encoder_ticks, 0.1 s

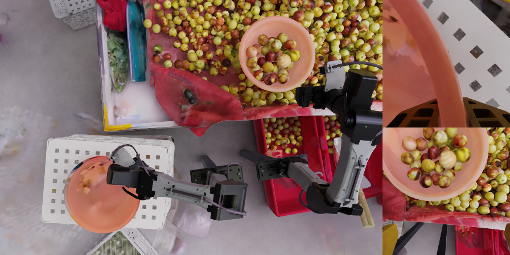R joints -13 77 97 -83 -6 -11, 278 -178 427, 47 1 -88, 2 -100 -1, 94. L joints 73 84 59 -41 -1 42, 91 463 237, 9 40 -91, 54 -79 -29, 14. Camera 204 241 1312, 1 -3 -100, -13 -99 2
1902,2926,3155,1103,1979,1918,94,2881,3006,2723,1581,2039,2525,14

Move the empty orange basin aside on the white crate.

1902,2926,3155,1103,1979,1918,94,2881,2997,2779,1532,2042,2524,0
